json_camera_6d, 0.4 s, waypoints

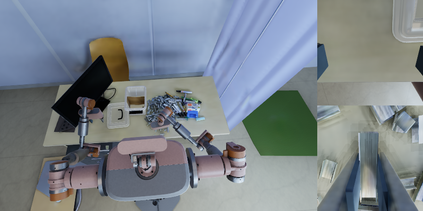R 14 183 1321, -1 34 94, 97 -21 8, 11. L -475 119 1260, 3 51 86, 100 -6 0, 78. Camera 1261, -2 -50 -87
{"right": {"position": [0.014, 0.183, 1.321], "rotation": [-0.223, -0.917, 0.332, 0.975, -0.208, 0.082], "gripper": 0.011}, "left": {"position": [-0.475, 0.119, 1.260], "rotation": [-0.056, -0.860, 0.507, 0.998, -0.065, 0.000], "gripper": 0.078}}

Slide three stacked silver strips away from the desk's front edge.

{"right": {"position": [0.010, 0.170, 1.302], "rotation": [-0.225, -0.917, 0.329, 0.974, -0.205, 0.092], "gripper": 0.000}, "left": {"position": [-0.475, 0.119, 1.260], "rotation": [-0.056, -0.860, 0.507, 0.998, -0.065, 0.000], "gripper": 0.078}}
